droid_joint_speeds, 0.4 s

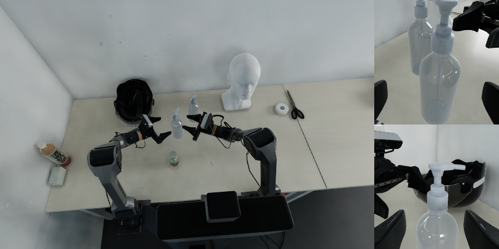R joints 21 118 -53 -47 -69 22, 385 13 175, 43 90 -2, 90 -43 -1, 59. L joints 5 108 -48 80 -61 -37, 387 135 150, 46 -83 -31, -87 -49 1, 98. Camera -161 33 1050, 52 -2 -85, -7 -100 -2

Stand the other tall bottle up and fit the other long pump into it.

[0.00, -0.01, 0.00, 0.00, 0.00, 0.00, 0.39, 0.08, -0.08, 0.08, 0.01, -0.01, -0.01, 0.00]
